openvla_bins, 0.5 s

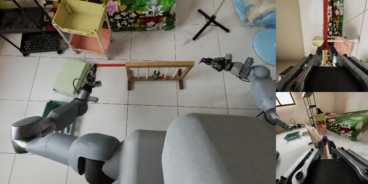R 414 -200 938, -87 -33 36, 46 -82 35, 16. L -284 -176 998, 25 -93 27, -1 28 96, 18. Camera 1201, 0 -28 -96

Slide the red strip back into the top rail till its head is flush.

118 124 126 139 98 142 22 182 128 128 128 129 128 27
